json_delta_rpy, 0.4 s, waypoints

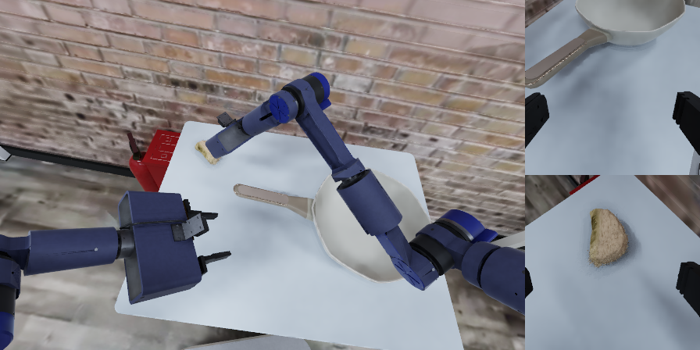R 755 -13 145, 46 33 -82, 60 -80 1, 82. L 476 15 217, 20 -76 -61, -97 -25 -1, 69. Base. Head -9 59. Camera 328 -12 660, 51 -14 -85, -13 -99 8

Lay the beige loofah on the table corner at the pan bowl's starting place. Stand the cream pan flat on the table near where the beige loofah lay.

{"done": true}
